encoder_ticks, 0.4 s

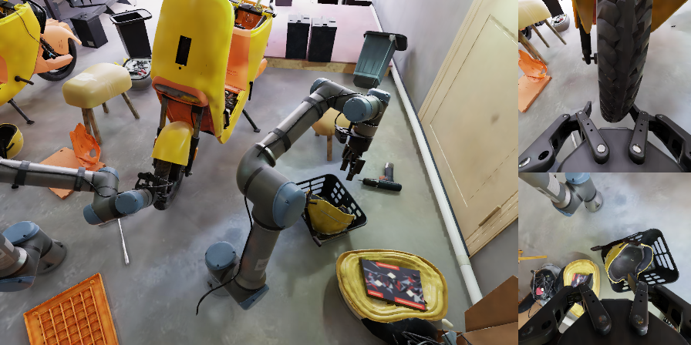R joints -130 -109 -55 -128 86 -137, 297 -844 388, -33 18 -93, 94 16 -30, 70. L joints -158 -97 -112 -50 134 -57, 245 -68 224, 69 14 -71, -3 -97 -22, 75. Camera -477 -601 1210, 67 8 -74, 12 -99 0
574,806,1420,594,3028,487,70,255,946,770,1478,3571,1397,75

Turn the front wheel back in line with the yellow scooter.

574,806,1420,594,3028,487,70,288,1003,705,1560,3527,1505,74
